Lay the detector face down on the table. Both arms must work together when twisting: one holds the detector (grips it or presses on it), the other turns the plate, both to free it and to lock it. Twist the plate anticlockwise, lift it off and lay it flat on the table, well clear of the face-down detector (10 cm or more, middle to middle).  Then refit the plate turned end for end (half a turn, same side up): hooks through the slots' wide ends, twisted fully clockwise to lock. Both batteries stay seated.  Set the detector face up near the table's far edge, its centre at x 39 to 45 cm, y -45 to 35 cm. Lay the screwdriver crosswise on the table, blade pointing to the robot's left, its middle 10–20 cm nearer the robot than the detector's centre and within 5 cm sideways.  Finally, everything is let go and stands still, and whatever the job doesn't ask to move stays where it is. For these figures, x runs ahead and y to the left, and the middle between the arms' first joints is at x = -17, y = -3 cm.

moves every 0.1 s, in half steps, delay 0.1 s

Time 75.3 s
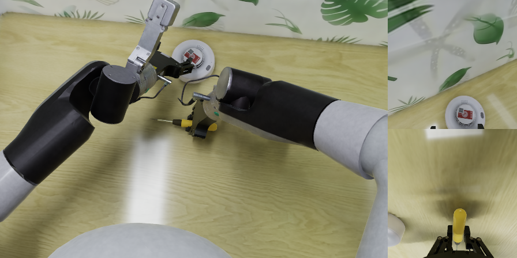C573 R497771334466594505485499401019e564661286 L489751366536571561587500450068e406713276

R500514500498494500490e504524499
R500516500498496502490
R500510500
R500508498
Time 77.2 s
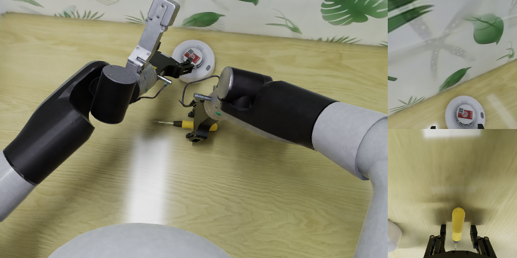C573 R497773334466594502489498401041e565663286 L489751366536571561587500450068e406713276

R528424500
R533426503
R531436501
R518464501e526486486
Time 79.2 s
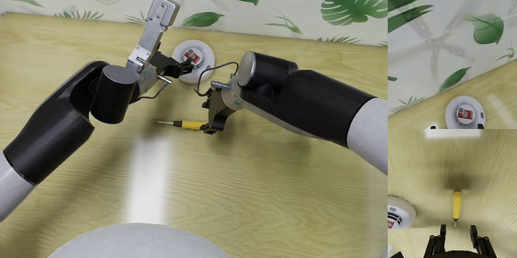C573 R504757333466594502489499401041e573654282 L489751366536571561587500450068e406713276

hold
hold
hold
hold
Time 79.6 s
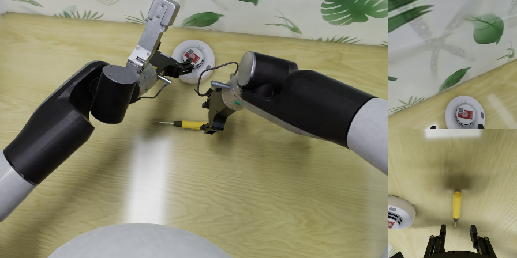C573 R504757333466594502489499401041e573654282 L489751366536571561587500450068e406713276

done
